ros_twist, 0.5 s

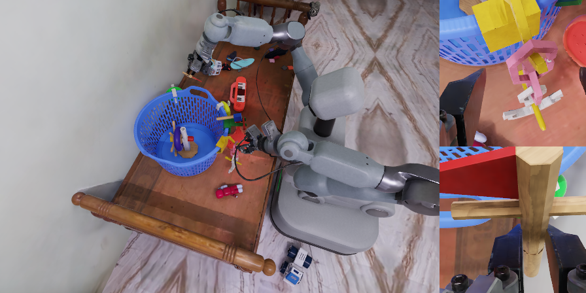R 663 -156 399, 48 8 -87, 86 17 49, 14. L 306 127 349, 60 -31 -74, -52 -85 -6, 56. Camera 241 638 1180, 16 -49 -86, -95 -31 0

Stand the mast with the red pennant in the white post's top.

right_twist: {linear: {x: -0.021, y: 0.129, z: -0.005}, angular: {x: 0.33, y: 0.13, z: -0.18}}
right_gripper: {position: 0.000}
left_twist: {linear: {x: 0.000, y: 0.000, z: 0.000}, angular: {x: 0.00, y: 0.00, z: 0.00}}
left_gripper: {position: 0.057}
